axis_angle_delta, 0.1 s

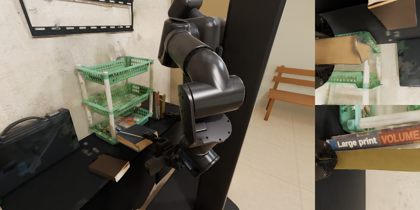R 288 -196 38, 98 2 -22, 2 -100 -1, 0. L 106 269 172, 95 -22 -23, 23 -6 97, 48. Camera -294 745 680, 51 -73 -45, -82 -57 0

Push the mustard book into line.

right position: 2.0 -0.2 0.2; rotation: -0.40 -0.92 -0.02 0.4
left position: 0.2 -7.0 1.3; rotation: 0.06 0.42 -0.91 9.7; gripper: 0.3
